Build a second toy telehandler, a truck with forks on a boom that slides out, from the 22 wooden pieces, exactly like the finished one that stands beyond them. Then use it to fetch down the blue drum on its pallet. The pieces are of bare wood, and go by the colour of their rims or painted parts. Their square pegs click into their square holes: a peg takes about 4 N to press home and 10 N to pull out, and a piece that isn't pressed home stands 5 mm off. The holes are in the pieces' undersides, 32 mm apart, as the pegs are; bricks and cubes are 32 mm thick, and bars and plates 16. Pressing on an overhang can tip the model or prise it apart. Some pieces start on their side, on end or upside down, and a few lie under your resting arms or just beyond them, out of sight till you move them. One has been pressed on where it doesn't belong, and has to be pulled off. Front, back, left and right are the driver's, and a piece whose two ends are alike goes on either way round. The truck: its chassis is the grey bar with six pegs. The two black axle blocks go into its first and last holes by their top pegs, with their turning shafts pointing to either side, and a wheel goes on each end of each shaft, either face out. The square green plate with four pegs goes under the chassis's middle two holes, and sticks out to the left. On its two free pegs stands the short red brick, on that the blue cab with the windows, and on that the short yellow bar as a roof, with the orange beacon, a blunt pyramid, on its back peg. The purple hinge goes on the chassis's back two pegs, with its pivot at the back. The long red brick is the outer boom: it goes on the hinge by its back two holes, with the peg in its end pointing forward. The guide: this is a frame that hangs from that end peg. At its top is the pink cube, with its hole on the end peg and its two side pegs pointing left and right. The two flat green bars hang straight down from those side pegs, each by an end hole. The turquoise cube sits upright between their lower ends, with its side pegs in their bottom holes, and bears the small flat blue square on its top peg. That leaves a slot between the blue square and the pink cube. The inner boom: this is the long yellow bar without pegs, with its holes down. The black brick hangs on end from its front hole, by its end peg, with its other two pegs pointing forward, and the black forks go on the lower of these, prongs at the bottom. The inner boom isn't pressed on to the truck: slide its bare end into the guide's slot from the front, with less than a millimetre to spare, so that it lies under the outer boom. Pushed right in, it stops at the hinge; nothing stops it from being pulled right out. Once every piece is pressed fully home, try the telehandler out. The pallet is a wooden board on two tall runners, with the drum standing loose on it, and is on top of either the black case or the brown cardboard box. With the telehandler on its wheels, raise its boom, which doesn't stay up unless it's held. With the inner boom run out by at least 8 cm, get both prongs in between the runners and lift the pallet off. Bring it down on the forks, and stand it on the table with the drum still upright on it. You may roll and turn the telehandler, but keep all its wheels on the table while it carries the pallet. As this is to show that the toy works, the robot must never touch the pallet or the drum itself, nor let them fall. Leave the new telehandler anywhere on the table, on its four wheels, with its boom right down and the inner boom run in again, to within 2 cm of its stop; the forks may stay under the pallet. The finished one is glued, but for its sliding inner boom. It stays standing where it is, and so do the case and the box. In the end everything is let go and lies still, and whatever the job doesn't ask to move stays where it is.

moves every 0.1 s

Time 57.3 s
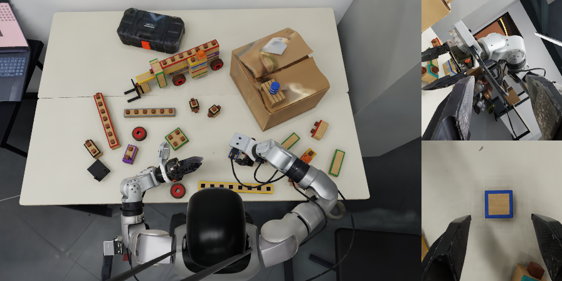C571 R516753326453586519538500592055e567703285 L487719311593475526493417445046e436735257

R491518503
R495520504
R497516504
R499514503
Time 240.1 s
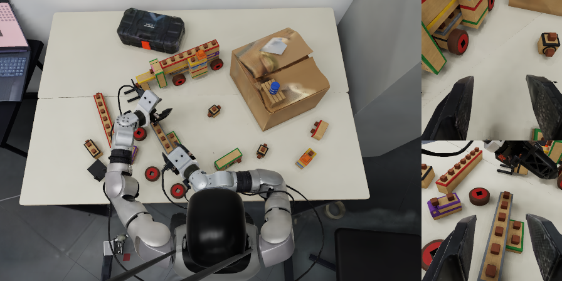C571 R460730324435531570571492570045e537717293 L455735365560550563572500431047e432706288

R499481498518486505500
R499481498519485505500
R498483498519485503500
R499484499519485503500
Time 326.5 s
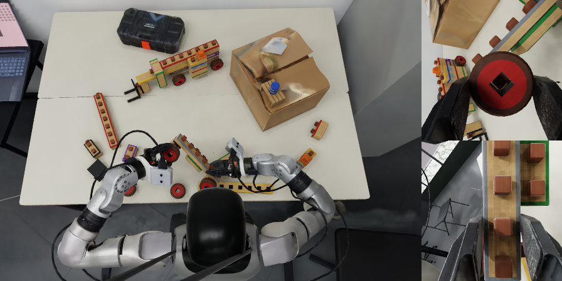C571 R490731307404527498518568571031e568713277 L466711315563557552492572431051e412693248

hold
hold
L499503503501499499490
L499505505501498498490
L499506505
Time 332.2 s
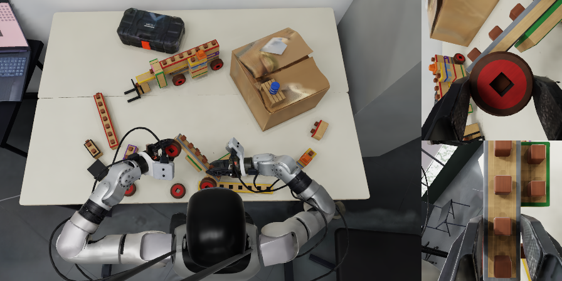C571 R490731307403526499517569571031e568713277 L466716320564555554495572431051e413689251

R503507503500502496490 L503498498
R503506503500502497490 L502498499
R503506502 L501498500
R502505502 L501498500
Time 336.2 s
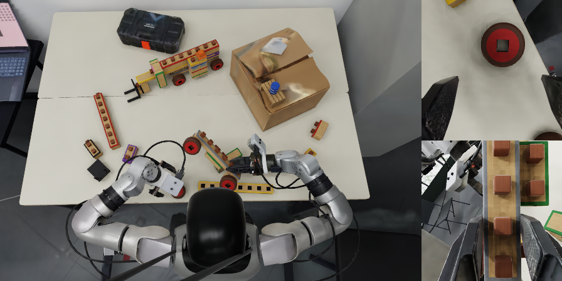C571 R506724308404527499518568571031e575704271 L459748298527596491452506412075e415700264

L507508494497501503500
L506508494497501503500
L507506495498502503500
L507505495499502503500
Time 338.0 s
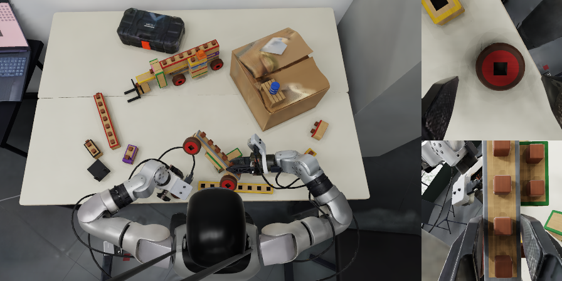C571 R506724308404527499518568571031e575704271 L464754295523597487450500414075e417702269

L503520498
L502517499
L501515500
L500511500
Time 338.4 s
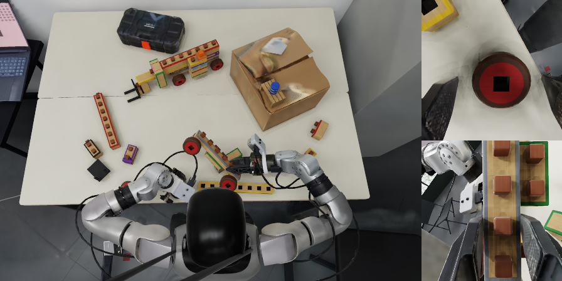C571 R506724308404527499518568571031e575704271 L465759294523597487449501414075e418705270

L499508500
L499505500500499501460
L499504500500499501460
L499503501500499501460
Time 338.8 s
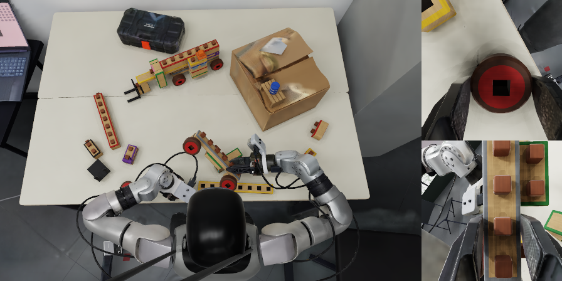C571 R506724308404527499518568571031e575704271 L465761294522597487450500414051e418705270

L499502501500499501460
L499502501500499501460
L499502501500499501460
R511501500508497499490 L498492501
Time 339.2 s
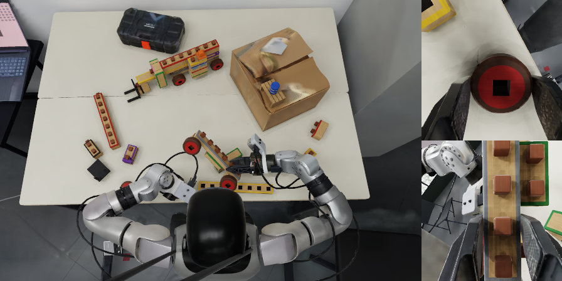C571 R506724307404527498518568571031e575704270 L465761294522597487450500413051e418705270

R521502499515494498490 L498482501
R522502501518493497490 L500468497501500498490
R516500502518494497490 L503461492501501496490e493473494
R513500502516495497490 L503459490501501496490e493471492
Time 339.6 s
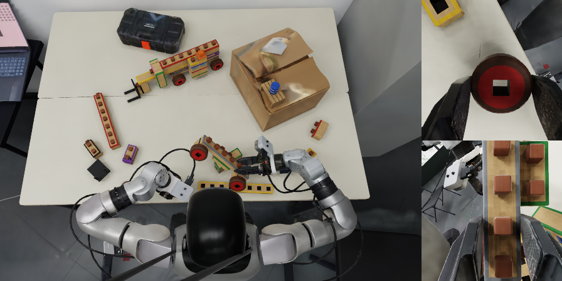C571 R512725307405530497514553584031e577703268 L464750294522597490451502413051e416699268

R512501502515495497490 L505459491501502495490
R510500501515495497490 L506460491500502494490
R510500502515495497490 L506458493501502494490
R507500502510497498490 L505472495500502495490
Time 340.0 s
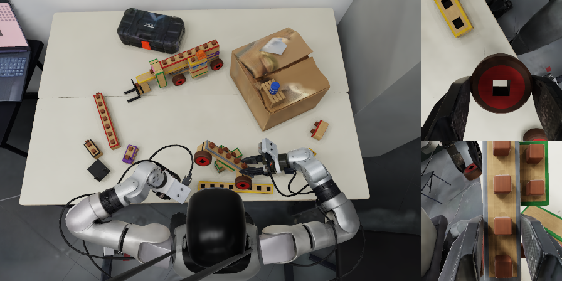C571 R515725307406533496509539592031e578702266 L465736292527596491450506414051e415690265

R506500502511496498490 L505472497500502495490
R507501502512497498490 L504467498501502494490
R508502502514496497490 L504458499502502493490e501478488
R506501502510497498490 L503471499501501495490e501483491
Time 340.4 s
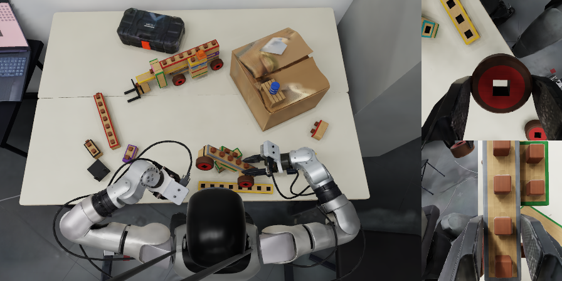C571 R517725308406535496505526596031e578702265 L467725291532595493447512416051e415685262

R506500502510497497490 L505471501500501493490
R506501502511497497490 L505469501499501492490
R507502502514496497490 L505459505502501490490
R505501502510497498490 L503471504501501493490
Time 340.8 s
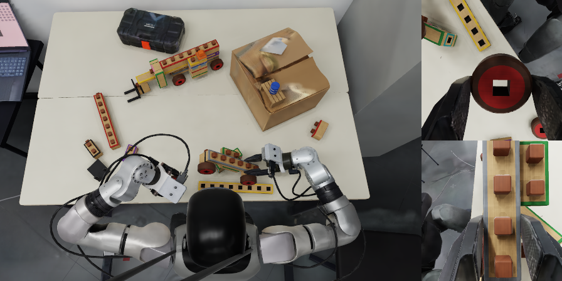C571 R518725308407538496501513599031e578702264 L468714291539592493446517418051e415682262

R504501502511497498490 L504473510501501491490
R504501502512496498490 L506469516503502488490
R505501502514496498490 L507464520504503486490e503500513
R504501502515496497490 L507470527504503486490
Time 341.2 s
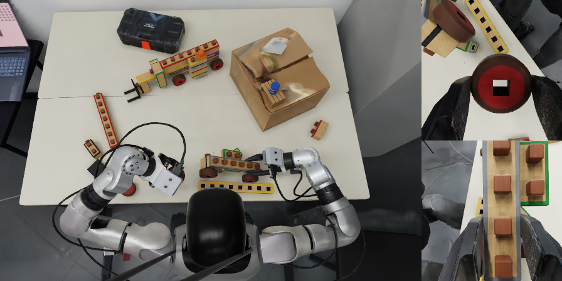C571 R519725308408540497496499600031e578703263 L471703296550586496445528421051e416683266

R504502502515495497490 L507478534503503485490
R503501502515495497490e499507499 L506485537502503486490
R502501502514495497490 L503491542504501488490
R502501502514496497490 L502498543504501490490
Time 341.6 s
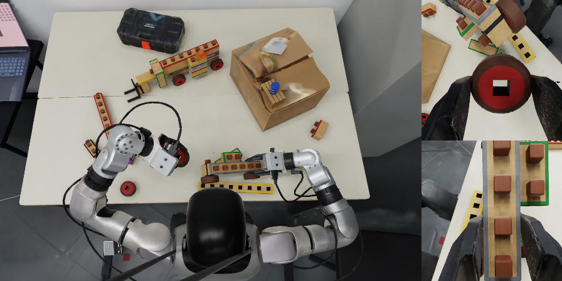C571 R520725308410543497489482598031e578705262 L474699308564577495446539425051e419686275

R501501502515495497490 L501502544504501491490e513505523
R500502501517494497490 L499501530503500495490e508498512
R500502502520494497490 L498500515502499497490
R499502502521494497490 L498500504
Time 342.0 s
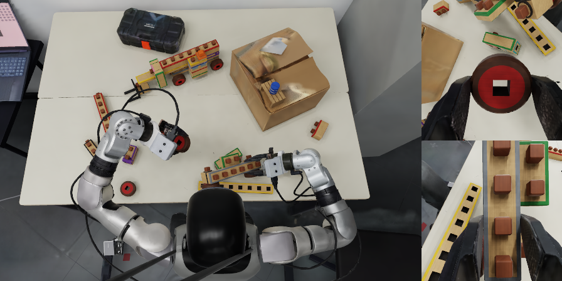C571 R520725308411546499480463591031e577707262 L474700317567574496448544427051e422687279

R497502503522493497490 L500497502
R495502502522493496490 L500496501
R494502502522493496490 L500496501e500491497
R493501502522493497490 L501497500e499489496
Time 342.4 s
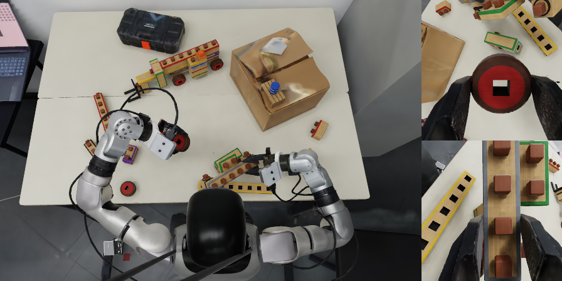C571 R518726308413549504470442576031e576709262 L474699318568573497449545427051e422686279

R491501501521492497490
R489500502522493497490 L501502500
R488500502522493497490
R487500501522492497490
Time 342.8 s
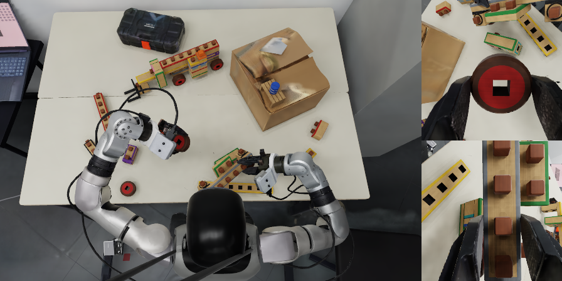C571 R515726308414551508463428558031e575712263 L474700318568573497449544426051e421684278

R486500501522492497490
R484500501521492497490 Le500491497
R483501500521492497490 Le500490497
R481501500521492497490
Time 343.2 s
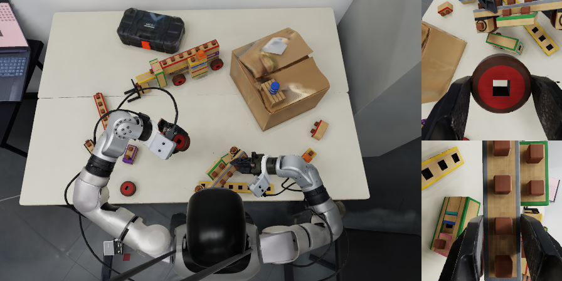C571 R510726309415552513455417533031e573715265 L474699318568573498449546427051e421682278

R480501500521492497490 L499503500
R478500500521492497490
R477501499520492497490
R483502498513494498490
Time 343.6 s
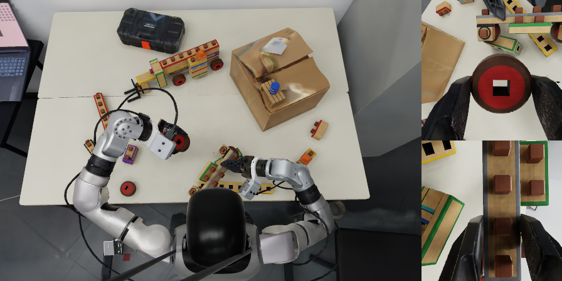C571 R502726309416551518449414504031e569720268 L474700318568573497449544426051e421682277

R486502499509496499490
R487501498507497500490
R485500498506497501490 Le501492498
R487500498505497500490 Le501491497
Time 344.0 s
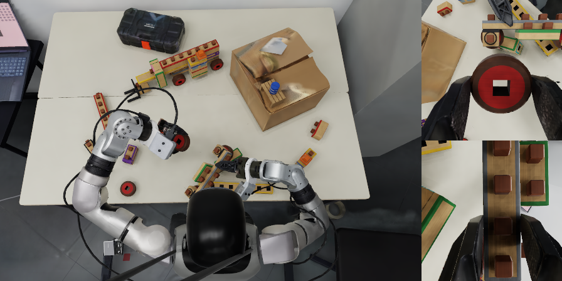C571 R498727309416550520448415495031e567722269 L474699318568573498449545427051e421681277

R488500498505497500490
R488500498505497500490 L500504500
R488500498504497501490
R490499498503498501490
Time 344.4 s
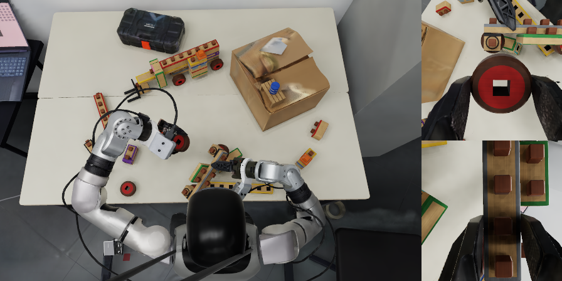C571 R495727309416550522447416488031e565723270 L474700318568573497449544426051e422680277

R493499497
R495499497
R496499498
R496499498
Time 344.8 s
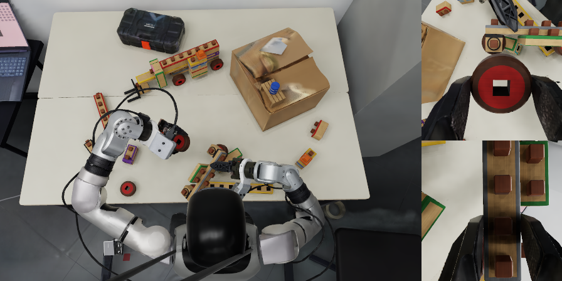C571 R495727309416550522447416487031e565723270 L474700318568573497449545426051e422680277

R496499498
R497499498
R498499498
hold
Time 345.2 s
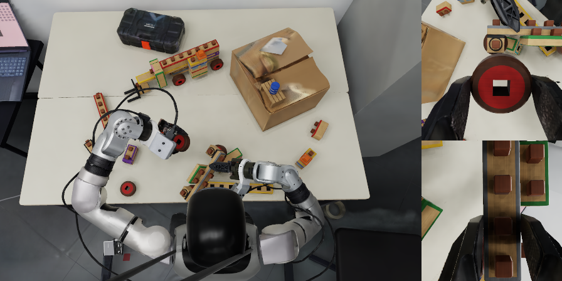C571 R494727308416549521448416487031e565723270 L474700318568573497449545427051e422680277

hold
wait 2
L511509498
L522518497
L527525496
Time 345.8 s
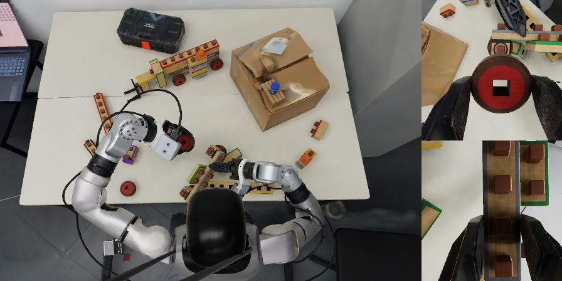C571 R494727308416549521448416487031e565723270 L479702318570572498450546426051e422680277

L519521497
L515519499
L513518500
L512518500
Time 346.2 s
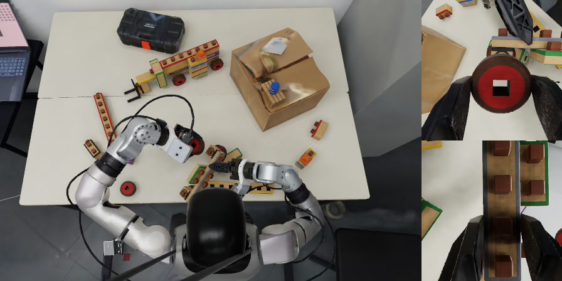C571 R494727308416549521448416487031e565723270 L484708318570572498450546426051e423681279

L510516499
L508513499
L507511499
L506511500
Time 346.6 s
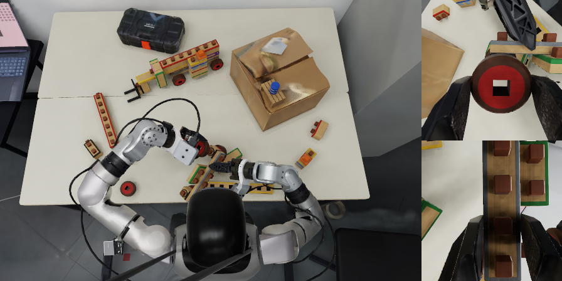C571 R494727308416549521448416487031e565723270 L488711317570572497450546426051e423682281

L506510500
L505510499
L505509499
L503507499
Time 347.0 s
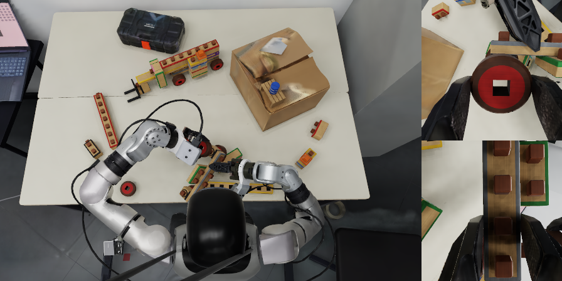C571 R494727308416549521448416487031e565723270 L489713318570572498451545426051e424683281

L502505499
L500504499
L500504499
L500504499
L500503499
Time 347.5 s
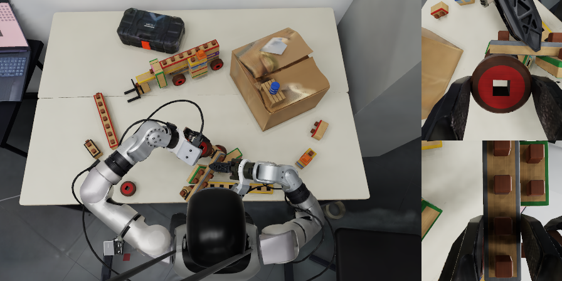C571 R494727308416549521448416487031e565723270 L489714318569572498450545426051e424683282

L500502499
hold
hold
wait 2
L502501498500501501490
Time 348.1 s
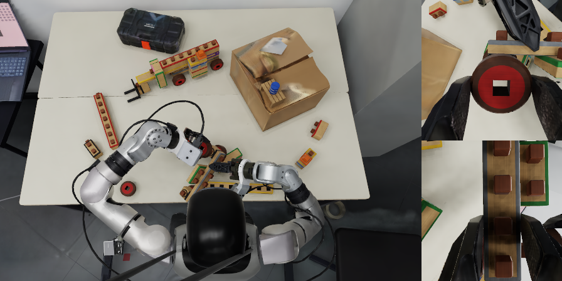C571 R494727308416549521448416487031e565723270 L489714317569573497450545426051e424683282

L504502497500503501490
L505504498
L505505500
L503503501
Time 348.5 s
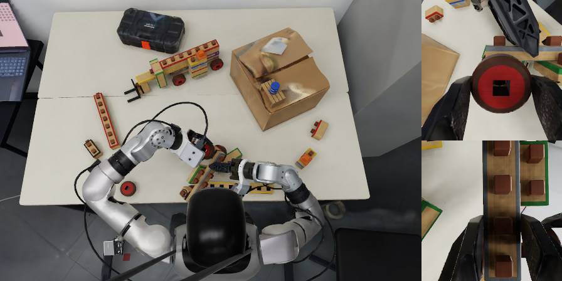C571 R494727308416549521448416487031e565723270 L491716316568573495447544428051e425684283

L501502501
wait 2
L499502501
L499503502500499499490
L500503502
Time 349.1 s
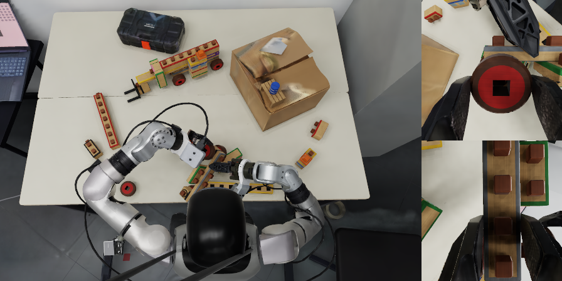C571 R494727308416549521448416487031e565723270 L491717316568573495447544428051e425684283

L500502501
L501503501
L502505502
L502504501
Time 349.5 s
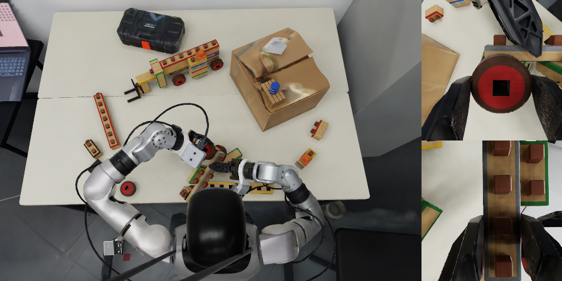C571 R494727308416549521448416487031e565723270 L492718317569573496448545428051e425685283

L501502500
hold
hold
R498496499500499502490 L502505500
R495492498501498504490 L504509500499500501490
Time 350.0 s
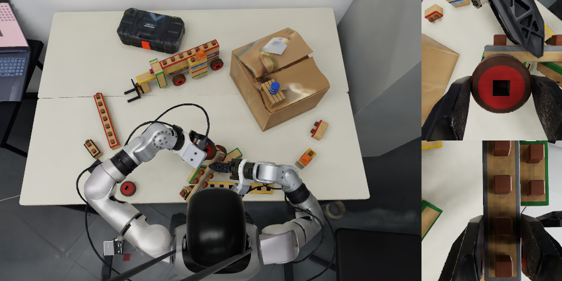C571 R494727308416549521447416487031e564723270 L492718317569573496448545428051e426685284

R493489496501497505490 L503509500
R491485494502495507490 L501508499498500502490
R492486495502496507490 L501505498
R492486495502496507490 L500505498
R493486495502496506490 L500505498
R493486496502496506490 L500505498
R495490497501497504490 L500503499499500500490
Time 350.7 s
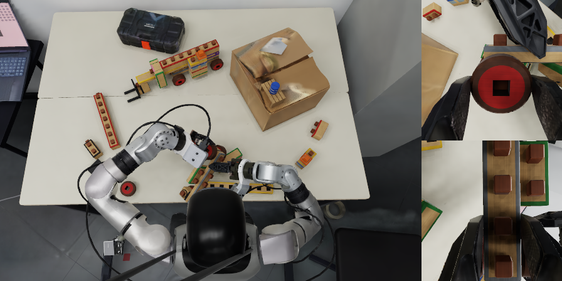C571 R494727308415549521448416487031e564723270 L493719317568573496448545427051e426685284

R497494498501499503490 L500502500
R499496499501499501490 L501501500
R499498500501500500490 L501500499
R501500501 L501499500500500499490
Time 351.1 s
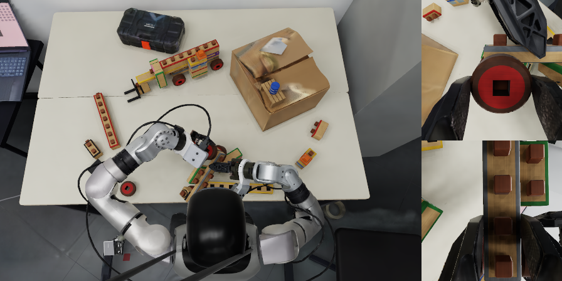C571 R494727308416549521448416487031e564723270 L493719317568573495447545428051e426685284

R502503502500501498490
R503505503500501497490 L500498500
R503506503500502497490 L500498501
R503505503500501497490 L500498500
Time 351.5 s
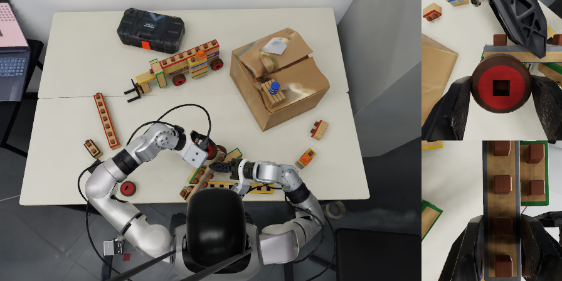C571 R494727308416549521448416487031e565723271 L493719317568573496447545428051e426685284

R503505503500501497490 L500498500
R503505502500501497490
R503505502 L500498500
R503505502 L501498500
R503505502 L501498500
R503505502
R503504502
R503504502
R502504502
R502503502
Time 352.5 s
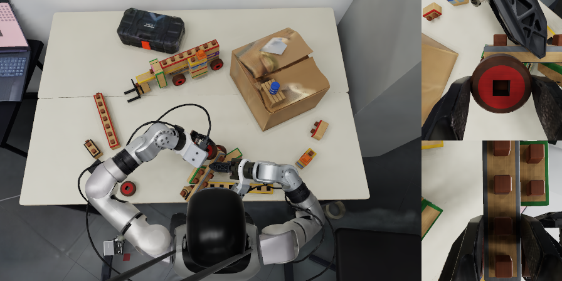C571 R494727308416550521447416486031e565723271 L493719317568573496448544427051e426685284

R502503501
R502502501
R501502501
R501502501
R500499500500500501490 L500500500
R498497498500500502490 L500501499
R498497499 L500501499501500500516
R499497499 L500501500501500500516
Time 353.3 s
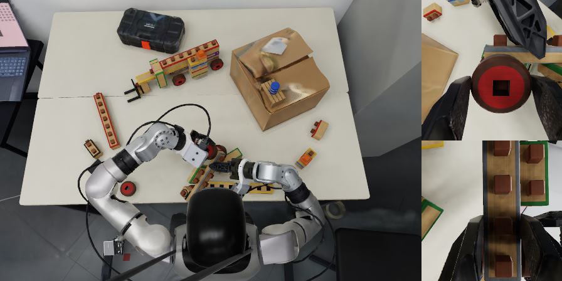C571 R495728309417552522445417488031e565723271 L493719317569572496448545428058e426685284

R498497499 L499501501500500500514
R494491495501497505490 L498504501
R493490496501497505490 L498504500
R493490495501497505490 L498504500
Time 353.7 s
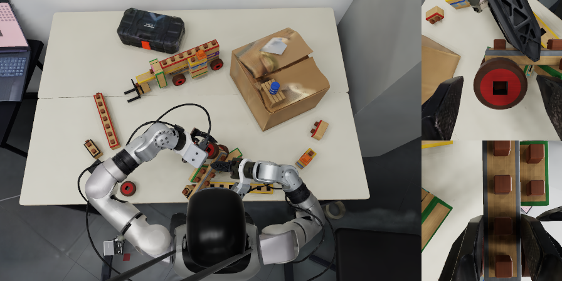C571 R495729309418552523444418489031e565723270 L493718317569572495448546428066e426685284

R494491496501497505490 L498504501
R496493496501498504490 L492496501
R498497498 L485488502499499502500
R499498500 L473486505502499501500
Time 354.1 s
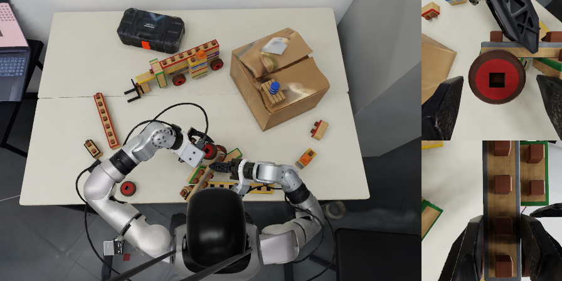C571 R494727308416549521448416487031e565723270 L490717317567574495447543427066e425685283

L466486507505499499500
L474492505505500499500
L473498503506500501500
L468503503507499503500
